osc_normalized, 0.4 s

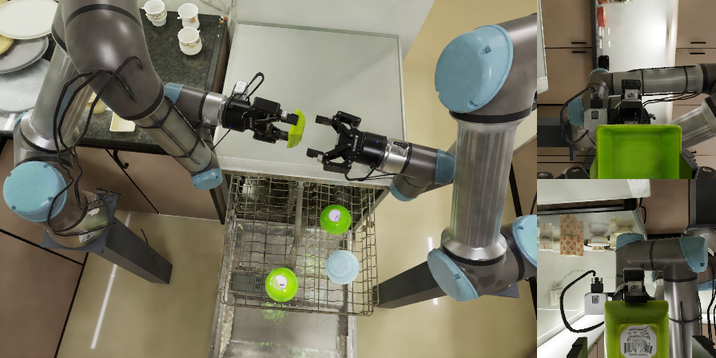R 206 -49 224, 18 98 0, -98 18 -1, 87. L 213 -9 228, -18 -98 0, 0 0 100, 71. Camera -240 19 940, 41 2 -91, 10 -99 2

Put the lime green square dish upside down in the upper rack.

[0.027, 0.151, 0.001, 0.000, 0.000, 0.000, -1.00, 0.000, 0.000, 0.000, 0.000, 0.000, 0.000, 0.31]
